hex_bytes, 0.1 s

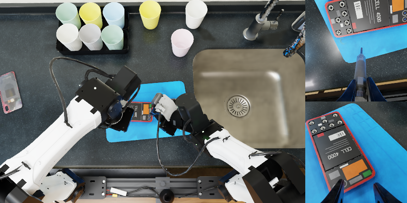R 1 831 189, -69 63 36, 47 0 88, 33. L -116 744 143, -1 100 -1, 94 0 -33, 13. Camera 887, -1 96 26, 100 1 0

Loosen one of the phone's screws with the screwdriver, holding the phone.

800800800800800800A628007FB801807800A3DFFF
